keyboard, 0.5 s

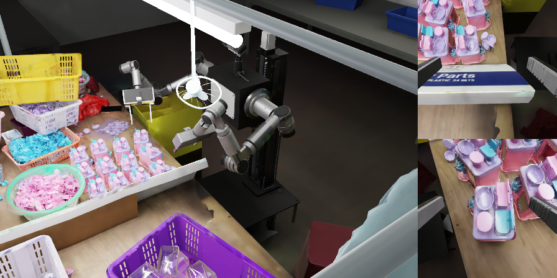R -353 1112 1789, 14 74 -66, -98 0 -20, 92. L -101 1003 1406, -32 79 53, 85 0 53, 92. Base. Camera 1278, 0 56 83, 100 0 0

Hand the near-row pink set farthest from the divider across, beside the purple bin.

B 21 -8 0.0
